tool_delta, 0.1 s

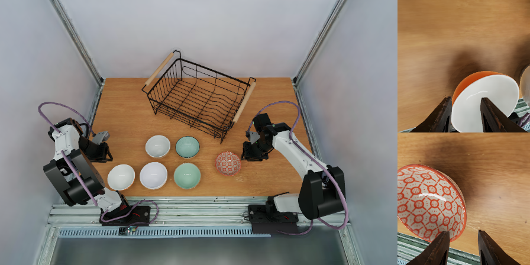R 204 863 374, -32 95 1, 95 32 1, 27. L -384 854 366, 31 95 1, 95 -31 0, 28. Camera 962, 0 86 50, 100 0 0

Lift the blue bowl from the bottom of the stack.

R496502526500499500501 L500500500500500500499
